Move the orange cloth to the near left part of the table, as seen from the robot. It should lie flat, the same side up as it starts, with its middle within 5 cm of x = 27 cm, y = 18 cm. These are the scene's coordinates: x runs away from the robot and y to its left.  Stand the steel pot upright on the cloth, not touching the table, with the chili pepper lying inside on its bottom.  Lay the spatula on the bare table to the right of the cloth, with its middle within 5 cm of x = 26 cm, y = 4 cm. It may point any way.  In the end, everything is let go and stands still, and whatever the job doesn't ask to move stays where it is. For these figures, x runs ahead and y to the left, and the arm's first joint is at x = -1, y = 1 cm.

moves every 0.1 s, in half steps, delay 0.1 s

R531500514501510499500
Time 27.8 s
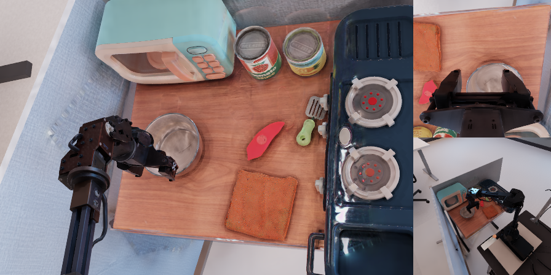C562 R417658293499600494402500521056

R564496529504522499500
R605502544504536499500
R635508554506542497500
R641528554506542497500
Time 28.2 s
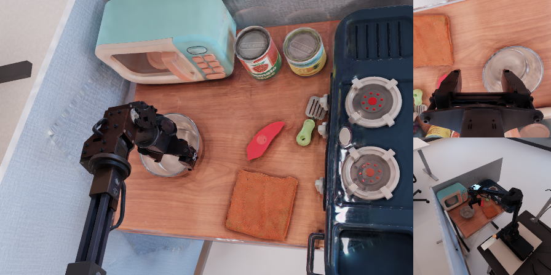C562 R429659299499600496407500536056

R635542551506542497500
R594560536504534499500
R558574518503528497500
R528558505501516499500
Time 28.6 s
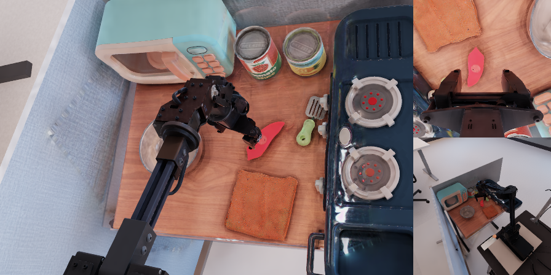C562 R450668308499600499418500558056

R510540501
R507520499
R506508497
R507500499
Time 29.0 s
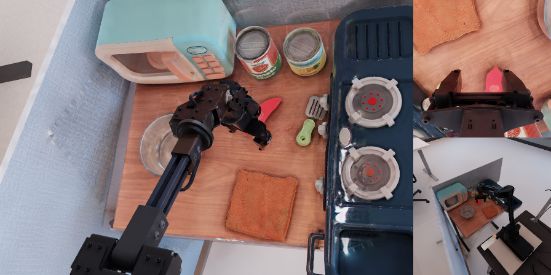C562 R452675309500600499420500560056

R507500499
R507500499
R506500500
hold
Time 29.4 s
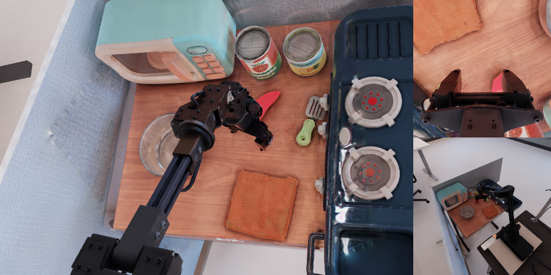C562 R452675309500600500421500561056

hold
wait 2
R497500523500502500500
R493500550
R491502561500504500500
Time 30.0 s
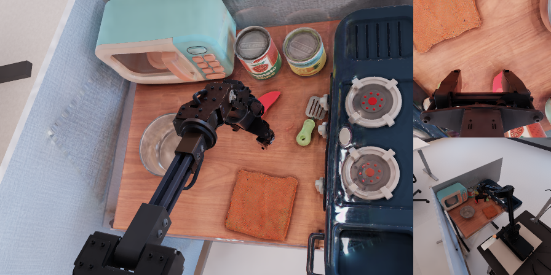C562 R453675311500600500422500562056

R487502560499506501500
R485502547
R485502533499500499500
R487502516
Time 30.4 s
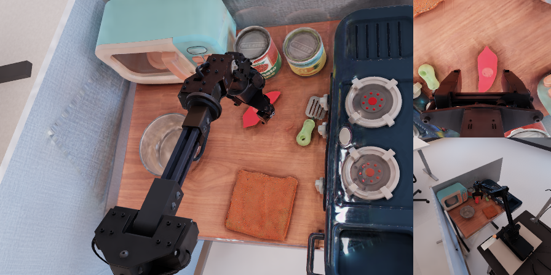C562 R453676321500600501425499566056

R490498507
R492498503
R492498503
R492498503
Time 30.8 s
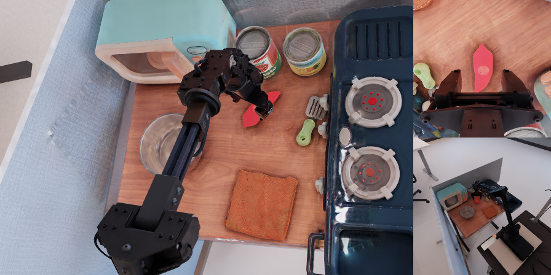C562 R453676322500600501425499566056

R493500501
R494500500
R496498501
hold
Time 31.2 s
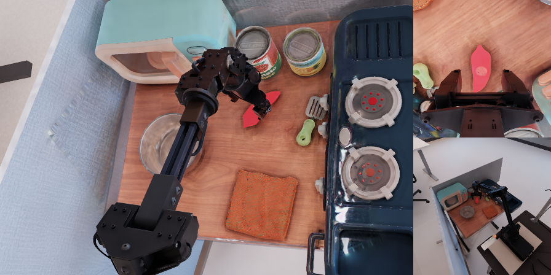C562 R452676322500600500425500566056

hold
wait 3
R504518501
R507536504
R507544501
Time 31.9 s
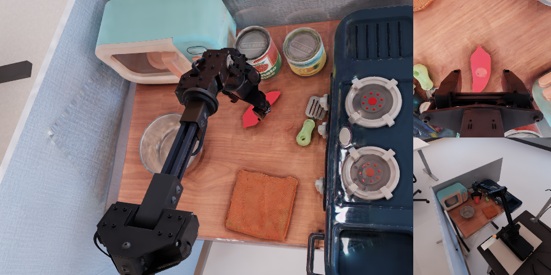C562 R452677322500600499425501566056

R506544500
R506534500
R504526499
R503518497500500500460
